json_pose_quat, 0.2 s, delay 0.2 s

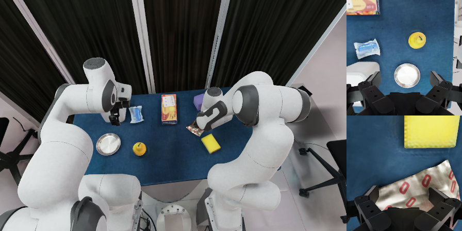R 439 -203 15, 1 0 -100, -44 90 0, 85. L 333 243 312, 1 -1 -100, -100 0 -1, 85. Camera -159 3 1097, 53 -1 -85, -2 -100 0
{"right": {"position": [0.439, -0.203, 0.015], "rotation": [0.003, -0.225, 0.974, 0.000], "gripper": 0.085}, "left": {"position": [0.333, 0.243, 0.312], "rotation": [0.000, -0.707, 0.707, -0.008], "gripper": 0.085}}

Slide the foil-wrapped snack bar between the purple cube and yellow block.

{"right": {"position": [0.444, -0.216, 0.014], "rotation": [-0.001, -0.201, 0.979, 0.003]}}
